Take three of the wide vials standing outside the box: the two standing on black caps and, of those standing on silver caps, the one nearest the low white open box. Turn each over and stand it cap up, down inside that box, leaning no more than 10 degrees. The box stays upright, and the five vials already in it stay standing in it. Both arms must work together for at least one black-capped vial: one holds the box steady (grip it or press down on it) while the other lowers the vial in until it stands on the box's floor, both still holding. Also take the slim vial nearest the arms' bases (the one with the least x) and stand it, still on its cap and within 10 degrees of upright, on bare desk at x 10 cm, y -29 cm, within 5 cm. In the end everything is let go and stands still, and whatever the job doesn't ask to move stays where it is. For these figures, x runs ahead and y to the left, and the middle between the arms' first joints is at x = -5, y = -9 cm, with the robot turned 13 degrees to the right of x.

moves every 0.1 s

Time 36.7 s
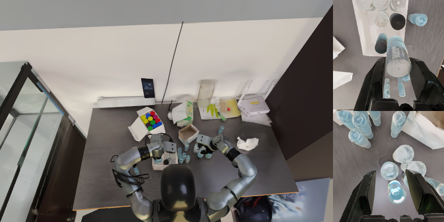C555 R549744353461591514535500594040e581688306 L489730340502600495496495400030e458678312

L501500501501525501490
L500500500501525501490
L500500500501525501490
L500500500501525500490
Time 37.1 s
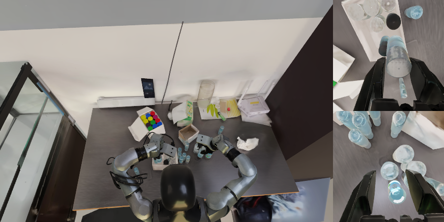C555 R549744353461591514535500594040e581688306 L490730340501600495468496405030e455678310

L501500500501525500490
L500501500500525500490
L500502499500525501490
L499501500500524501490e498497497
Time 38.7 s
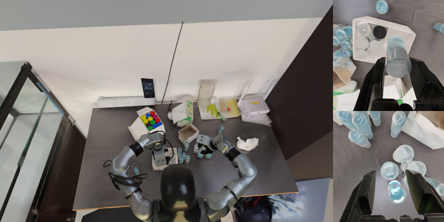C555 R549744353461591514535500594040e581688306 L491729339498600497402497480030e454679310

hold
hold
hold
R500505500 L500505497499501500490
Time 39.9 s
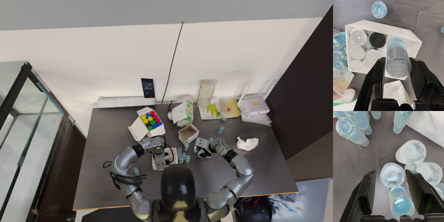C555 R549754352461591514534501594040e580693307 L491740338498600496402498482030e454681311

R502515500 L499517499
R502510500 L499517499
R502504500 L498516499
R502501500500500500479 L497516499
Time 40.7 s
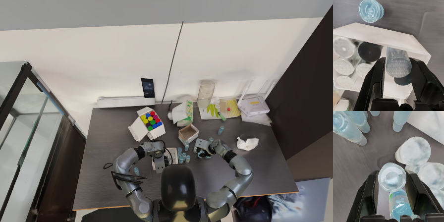C555 R549756353461591514534500594032e580694307 L490751337498600496402497482030e455686313

R501501499 L498514500
R501496498 L499514500
R501491497 L498513501
R500487497 L498508501e499509501
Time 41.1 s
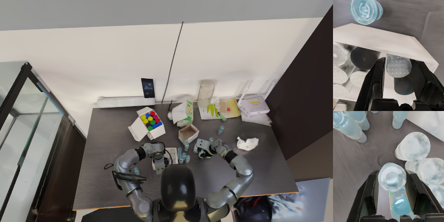C555 R550756352462591514535500594032e581694306 L490755337498600497402497482030e455689314

R497484499 L498504500e498506500
R497483500 L499503499500500501514
R497483500 L499502499500500501506
R496483500 L499498498
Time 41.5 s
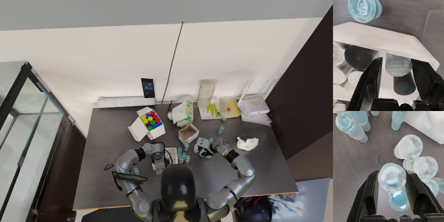C555 R551751352463592515534499594032e581691305 L490755338498600497402497482037e454689313

R496483499 L500493498
R496483499 L500488499
R496483499 L501485500
R496483500 L502485498
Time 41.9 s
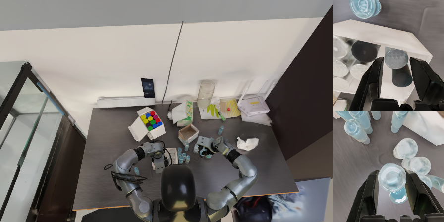C555 R551747352463592515535499594032e582689305 L489752338497600498402496482036e454688313

R496483499 L502485498
R495484499500500504490 L502484498
R493485498500500505490 L502484498
R492485499500500507490 L502486498496497495500
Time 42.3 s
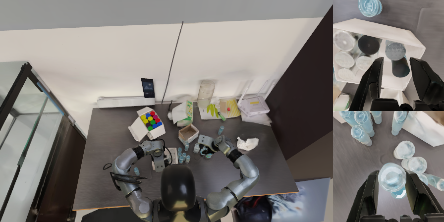C555 R550742351461591514535500594031e582687304 L489747338497600498402497482036e453686312

R490485499500500508490 L502488497493494492500
R489486498500500510490 L503489498492492489514
R487486498500500512490 L503490498492492488514
R486487497500500514490e505506494 L504491499491491487508
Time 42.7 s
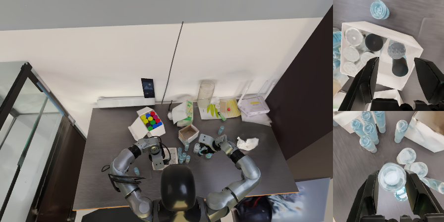C555 R548739350452587514535505593031e583687302 L489743338509599489404506473049e451686311

R484488497500500516490e505507494 L504492499490490485500
R485486498500501516490 L505492499488488484500
R483483500501501517490 L505491499488488483500
R484485499500501517490 L506491500488488482500
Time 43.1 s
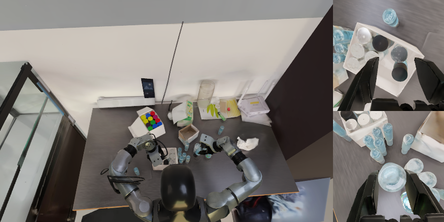C555 R544738349440579513535512593031e585689301 L490741337525595480409516461049e450688310

R485486498500501517490 L505491500489487482500
R485485499501501517490 L505490500489487482500
R485485498501502517490 L505490500489488482500
R485485499501502518490 L505490501489488482500
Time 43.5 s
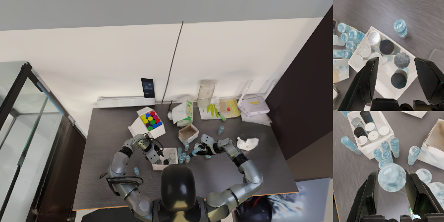C555 R540735347426566513534520592031e586691299 L491739337549582472422527443049e447693309

R485485499501501518490 L505489502489487482500
R484484498501501518490 L504488502489487482500
R484484498500501517490 L504489501489487482500
R484484498500501517490 L504489502489487482500
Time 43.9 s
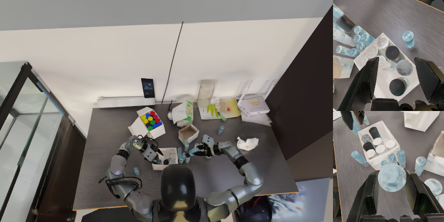C555 R536733346416552514532527591031e587693297 L491737337568567471438532428049e446697307

R484484498501501518490 L504489502489487482500
R484484498501501518490 L504488503489487482500
R484483498501501518490 L503488503489487482500
R485483498501501518490 L503488503489487482500
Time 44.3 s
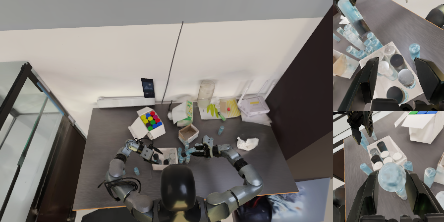C555 R532731345408536515528533590031e587696297 L492735338584548474456532416049e444701305

R485484498500501518490 L503489502489487482500
R486483498500501518490 L503488502489488482500
R486483498500501517490 L504488502489488482500
R486483497501501517490e500516496 L503487503488488482500
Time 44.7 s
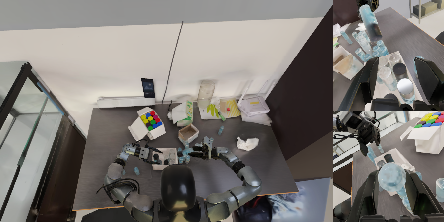C555 R527728344403520516523539589031e587699296 L492733338595527483475527407049e442704303

R486483497501501518490e499517496 L503487503487489483500
R487482498501502518490 L503486503487491483500
R488481499502501517490 L503485503487492483500
R488483498501501517490 L503485503486493483500
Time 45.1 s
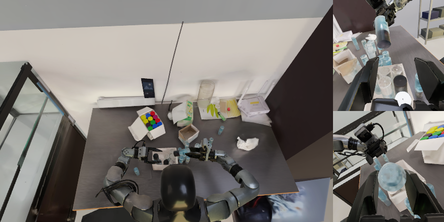C555 R523726343402502518517544588031e587705295 L493729339599506491490516402049e441706301

R489484498500501516490 L503485502487495484500
R492486498500501512490 L502488502490497488500
R493487498501501511490 L502489502491498490500
R494488498501501510490 L502490501491499491500e498508495
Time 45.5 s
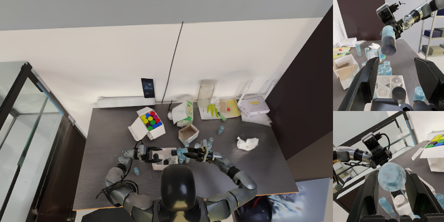C555 R520724342402490519513546588031e586709295 L493726340600492496496505400049e440708300

R493488498500501511490 L502490501491499490500e498509494
R494489499500500510490 L503490500493500492500
R495489499500500509490 L504489500495500493500
R496490499500501508490 L503492500494500493500
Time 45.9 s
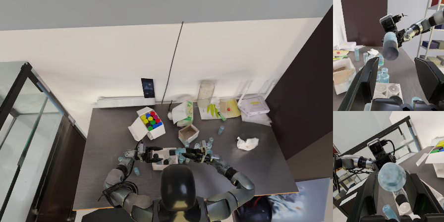C555 R518722341404482520509547588031e585712295 L494723340598483497497497400049e440710299

R497491499500501507490e497510496 L501492501494499493500
R496491498500501508490e497511496 L501493501494500494500
R496491498501500506490 L501494500494500494500e499508495
R496491498502499505490 L501494501495500494500e499510494
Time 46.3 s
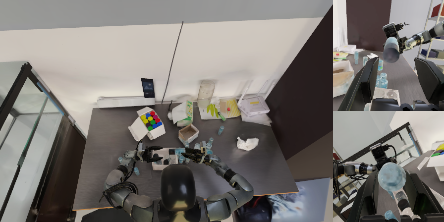C555 R517721341405476522508549587031e584714293 L494722341597476500498491400049e440711298

R497492498502499505490 L501494500497500496500
R497493497501499505490 L502492500498500497500
R497493498501500505490 L502494499497500496500
R497493498501500506490 L501495499496500495500
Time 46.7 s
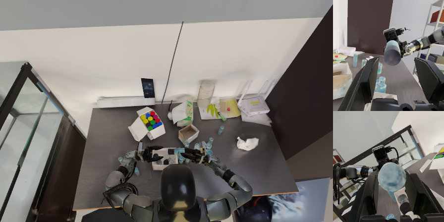C555 R516720341407472522506549587031e583716293 L495720341596472501498488401049e440713297

R496493497501500506490 L501494500495500495500
R496493498501500506490 L501493500494500494500
R497493498500500506490 L502493500494500494500e500510494
R497493498500500506490 L501494500495500494500e501511493
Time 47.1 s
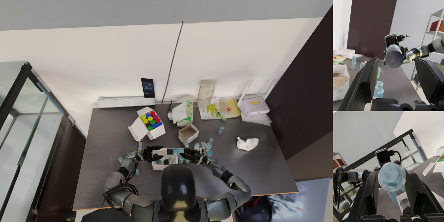C555 R515720340408468522504549587031e582718293 L495719341594465505498481402049e440714296

R498494498500500504490 L501495500498501497500
R499494498501500503490e498505497 L501494500
R499494498e498505497 L501498498
R499494498 L501499498
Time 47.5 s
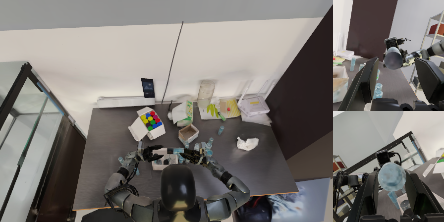C555 R515719341409466524504550587031e582719292 L495718342593464505497480402049e440716295

R498494498 L501499498
R499496498
R499497498
R500498499
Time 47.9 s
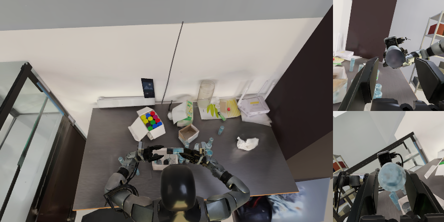C555 R515718340409465522502549587031e581719292 L495718341593464504496480402049e440716295

hold
hold
hold
L504500500
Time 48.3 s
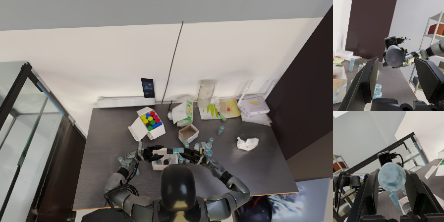C555 R515718340409464522502549587031e581719292 L496718341593464504496480402049e440716295

L509499501
L512499501
L514499501
L513500500
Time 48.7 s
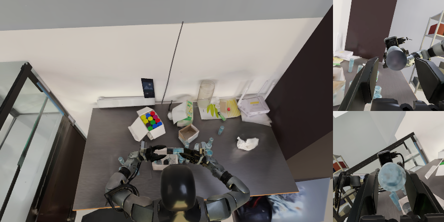C555 R515718340409464522502549587031e581719292 L498718342593464504496480402049e441716296

L512500500e504508500
L512500500e504508500
L511499500
L507498500501500500469
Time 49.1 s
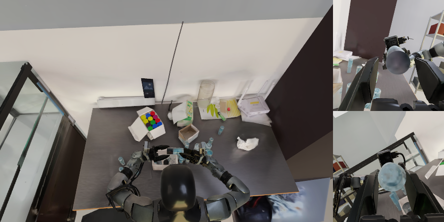C555 R515718340409464522502549587031e581719292 L503718341593464504496480402043e442718296

L504499500500500499469
L502499501500500499482
L502498500500500499490
L502499500500500499490
L502498500500500499490
L502499500
hold
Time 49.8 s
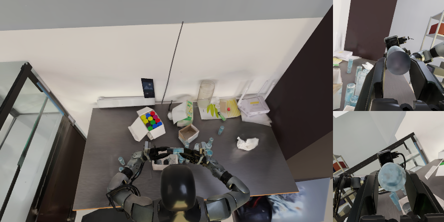C555 R515718340409464522502549587031e581719292 L503718342593464504497480402029e442718296

R499500500500500500524 L501499499
R499501500499500500524 L500499499
R505500499500499500516 L493500500500500501490
R511500499 L488501501
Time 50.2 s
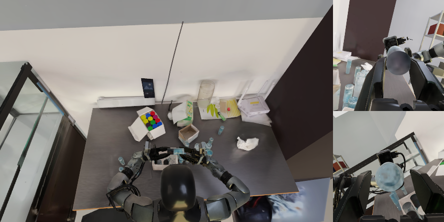C555 R515718340409464522502549587053e582719292 L503717341593464503495480402029e442718296

R516500500 L488502503501500506490
R518499502 L490503505501500509490
R518499502 L492504505501500511490
R517499501 L493506504501500511490
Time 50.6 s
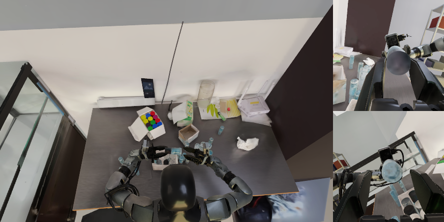C555 R520718339409465521501548588053e583717291 L500718342596472502496481402029e441715296

R514500501499502499500e504500492 L494506504501500513490
R512501501e503500492 L495506505501500514490
R507502500501502496500 L496506505501500514490
R503502500502501494500 L497507505501501514490
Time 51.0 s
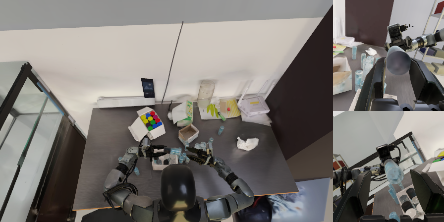C555 R524719340408467523504549587053e585717289 L500719343599487500497483402029e440711297

R500504500501503493500 L496507505501500515490
R497505499501503492500 L495507506501500515490
R493506498501503491500 L494507506501500515490
R490507498502503490500 L496506505501500514490
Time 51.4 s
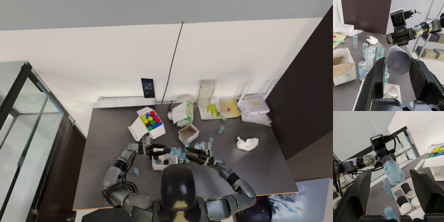C555 R522721340406476526512548587053e586715288 L499720344600504497498484401029e440707299

R488509497502503489460 L494507506501499515490e500494502
R488509497502504488460 L494506506501499515490
R487509497501504488460 L495503506502500514490
R487509497501503489480 L495503506502500514490
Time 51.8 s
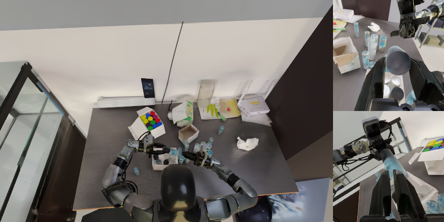C555 R518724339405489530523544587002e587714288 L499722346598521496499485401029e440704300

R487510497501503489500 L494504506502500514490
R487510498501503488500 L494506506501500514490
R487509497501503488500 L494505506501500514490
R487509497501503488500 L494505506501500514490
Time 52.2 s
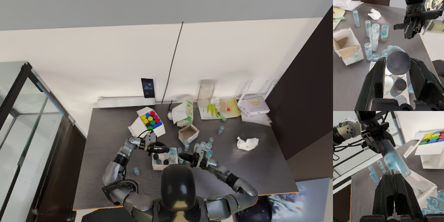C555 R514727339406501534532539586000e587713289 L498723347593537495499488401029e441701302

R487510497501503488500 L494506506501500514490
R487510497502503488500e497503503 L494506506501499514490
R487510497501503488500e497504503 L494505507501499514490
R487509498502504489500 L494505506501499515490
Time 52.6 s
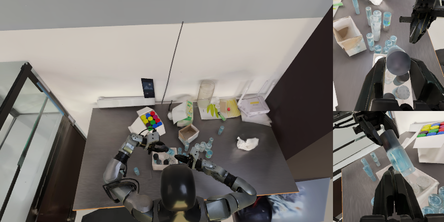C555 R509731338409514538541533585000e586714291 L497724348585552494500489401029e442698304

R488508498502504488500 L494505506501500514490
R487509497501503488500 L494505506501500514490
R487510496501503488500 L494505506501500514490
R487511496501503489500 L493504507502499515490
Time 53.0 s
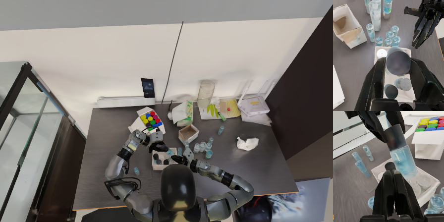C555 R505733338413526543549525584000e584714294 L497726349575565493499491400029e445694307

R488511496501503489500 L493504507502499514490
R488510497501503489500 L493504507502499514490
R492507497500502492500 L494503506501499509490
R493507497499502493500 L494502506501498509490
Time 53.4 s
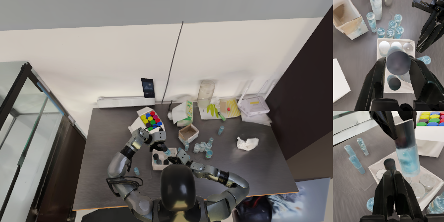C555 R501736338419534547554517582000e580716298 L496727350565575493499492400029e447692309

R493507497499502493500 L494502506501498509490
R491506496499502493500 L495501506501499509490
R492507496499502493500 L494501506501499508490
R493507496499502493500 L494501506501499508490
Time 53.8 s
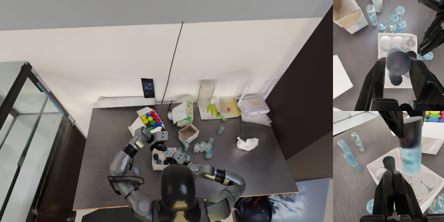C555 R498738337423541550558512581000e577716301 L496728351557582493498492400029e450690310

R493507497500501494500 L494500506502498508490
R494506497500501495500 L495500506502498507490
R495505498499501495500 L495500505501498506490
R496505498499501495500 L496500505501499506490
